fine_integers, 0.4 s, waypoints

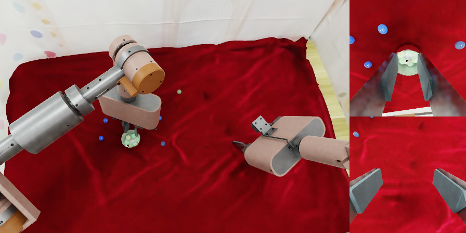R 433 -142 113, 40 30 -87, 61 -79 1, 67. L 481 154 56, -16 8 -98, -37 -93 -2, 24. Camera 258 61 695, 37 -4 -93, -4 -100 2
43327,-14217,11282,-27395,-9306,-7385,6701,48121,15379,5572,-30218,5840,2735,2418

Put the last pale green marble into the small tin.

43332,-14233,11277,-27400,-9303,-7386,6772,48270,14551,6074,-30214,5988,2642,2504
